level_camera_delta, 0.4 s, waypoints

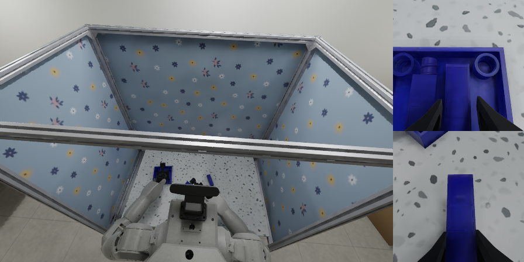R 3 1267 515, -52 73 45, 67 1 74, 29. L -252 1291 661, -5 74 67, 100 0 7, 37. Camera 1347, 2 74 67, 100 -2 0

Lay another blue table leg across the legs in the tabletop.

R456491537502484499485 L495470487503501500499
